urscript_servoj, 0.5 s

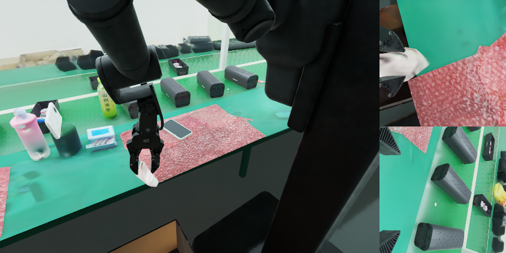R joints 62 -8 -46 -160 -30 41 30, 267 -318 205, 78 26 -57, 30 -95 -2, 108. L joints -44 120 -91 -142 79 41 19, 106 455 73, 11 11 -99, -35 -93 -14, 39. Camera -377 595 552, 70 -45 -55, -54 -84 0
servoj([1.0851, -0.1399, -0.7951, -2.7975, -0.5247, 0.7200, 0.5232]) # right
rq_move(0) # right
servoj([-0.7753, 2.0967, -1.5903, -2.4869, 1.3784, 0.7083, 0.3339]) # left
rq_move(163) # left

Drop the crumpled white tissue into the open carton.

servoj([-0.6930, 2.1335, -1.7812, -2.4232, 1.3082, 0.4971, 0.3717]) # left
rq_move(255) # left
